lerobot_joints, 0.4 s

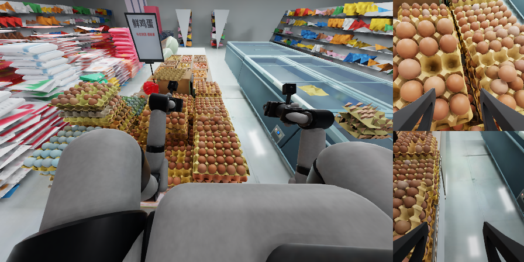R joints 7 21 27 -145 36 71 6, 546 -319 421, 91 -7 -41, -8 -100 0, 60. L joints -5 7 0 -134 -4 79 -19, 610 171 387, 81 -18 -56, -22 -98 0, 49. Torso joints 700. Base. Camera 62 62 738, 70 0 -72, 1 -100 1
{"right_j1.pos": 7.1, "right_j2.pos": 20.5, "right_j3.pos": 27.3, "right_j4.pos": -145.1, "right_j5.pos": 36.1, "right_j6.pos": 71.0, "right_j7.pos": 6.1, "right_grip.pos": 66, "left_j1.pos": -4.6, "left_j2.pos": 6.6, "left_j3.pos": 0.4, "left_j4.pos": -133.8, "left_j5.pos": -4.1, "left_j6.pos": 79.3, "left_j7.pos": -19.1, "left_grip.pos": 54, "t1.pos": 700.0, "forward.pos": 0.0, "left.pos": 0.0, "turn_left.pos": 0.0}

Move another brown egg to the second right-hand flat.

{"right_j1.pos": 7.1, "right_j2.pos": 20.5, "right_j3.pos": 27.3, "right_j4.pos": -145.1, "right_j5.pos": 36.1, "right_j6.pos": 71.0, "right_j7.pos": 6.1, "right_grip.pos": 66, "left_j1.pos": -3.2, "left_j2.pos": 12.8, "left_j3.pos": 8.3, "left_j4.pos": -135.8, "left_j5.pos": -1.7, "left_j6.pos": 80.7, "left_j7.pos": -24.8, "left_grip.pos": 53, "t1.pos": 700.0, "forward.pos": 0.0, "left.pos": 0.0, "turn_left.pos": 0.0}
